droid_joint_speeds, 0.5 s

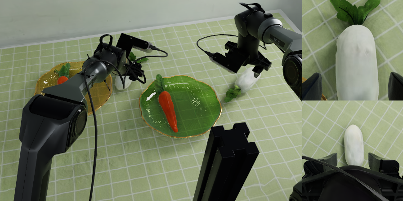R joints 0 118 -93 -16 60 -116, 450 -345 90, 18 -28 -94, -83 -56 1, 66. L joints -31 133 -109 9 31 0, 542 25 78, 59 -20 -78, -51 -84 -17, 61. Camera -178 91 757, 64 -14 -76, -21 -98 0

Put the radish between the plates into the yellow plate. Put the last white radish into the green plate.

[-0.04, 0.13, 0.07, -0.03, -0.20, 0.04, 0.11, -0.01, 0.24, -0.28, 0.04, 0.04, -0.06, 0.12]
